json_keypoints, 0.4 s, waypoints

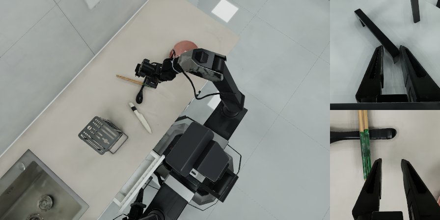R 412 -206 76, 43 -4 -90, 24 -96 16, 20. L 103 316 -128, 35 -82 -46, 18 54 -82, 20. Camera 142 39 995, 12 -16 -98, -80 -60 0
{"right": {"points": [360.0, -201.1, 184.2, 406.9, -186.4, 72.9, 416.8, -225.1, 79.3]}, "left": {"points": [61.8, 414.1, -72.5, 106.9, 327.0, -144.4, 99.8, 305.4, -111.8]}}

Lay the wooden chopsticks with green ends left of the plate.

{"right": {"points": [388.2, -181.6, 175.3, 443.3, -142.8, 73.8, 455.4, -182.6, 73.7]}, "left": {"points": [61.6, 414.1, -72.5, 104.9, 321.6, -136.3, 101.3, 310.8, -119.8]}}
